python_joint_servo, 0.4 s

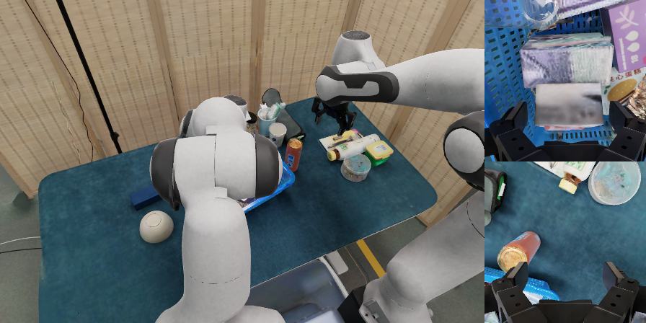R joints 12 -5 -14 -129 -1 124 13, 506 -266 267, 0 0 -100, -86 -51 0, 75. L joints -18 25 1 -116 16 134 5, 559 114 94, -3 23 -97, -98 -19 -1, 80. Camera -138 252 1035, 60 -20 -77, -32 -95 0
right.servo_j([0.206, -0.088, -0.238, -2.257, -0.021, 2.173, 0.230])
right.gripper.move(0.075)
left.servo_j([-0.320, 0.433, 0.024, -2.025, 0.284, 2.336, 0.087])
left.gripper.move(0.080)

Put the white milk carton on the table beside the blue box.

left.servo_j([-0.319, 0.454, 0.029, -2.031, 0.290, 2.366, 0.082])
